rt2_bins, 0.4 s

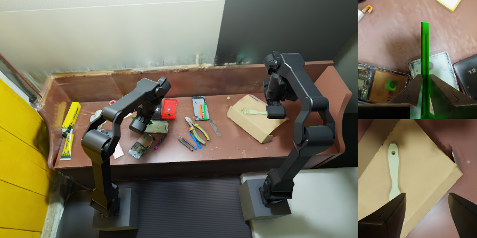R 312 -355 158, -6 -17 -98, -98 20 2, 40. L 338 180 94, 14 34 -93, 90 -43 -2, 5. Camera -138 41 854, 52 -2 -85, -7 -100 -2

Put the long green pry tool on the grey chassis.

0 128 128 128 128 128 128 136 164 51 111 127 125 31 255
